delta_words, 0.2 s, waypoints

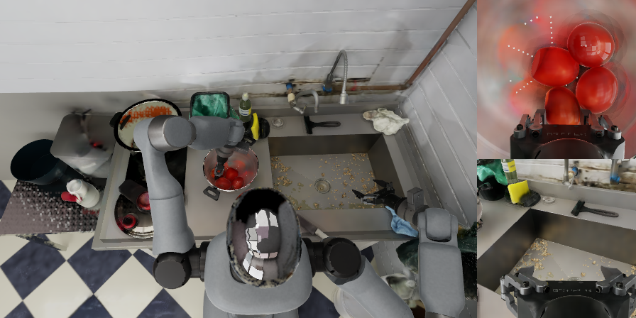R 479 983 434, -36 60 72, 90 4 42, 102. L -113 1096 540, -25 96 -11, -10 -14 -98, 49. Camera 1150, -1 87 49, 100 1 0

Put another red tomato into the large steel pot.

L up 14 near 1 tipaway 0 close 5
